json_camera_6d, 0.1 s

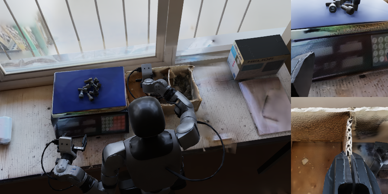R 5 -88 1469, -8 -24 97, 99 -12 5, 3. L -295 164 1237, 12 -70 71, 99 7 -10, 80. Camera 1319, 0 -50 -86
{"right": {"position": [0.005, -0.088, 1.469], "rotation": [-0.100, -0.963, -0.252, 0.992, -0.115, 0.048], "gripper": 0.003}, "left": {"position": [-0.295, 0.164, 1.237], "rotation": [-0.023, -0.713, -0.700, 0.992, 0.070, -0.104], "gripper": 0.080}}

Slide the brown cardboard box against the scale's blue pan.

{"right": {"position": [-0.006, -0.086, 1.466], "rotation": [-0.119, -0.958, -0.261, 0.988, -0.141, 0.070], "gripper": 0.000}, "left": {"position": [-0.295, 0.164, 1.237], "rotation": [-0.022, -0.713, -0.700, 0.992, 0.071, -0.104], "gripper": 0.080}}
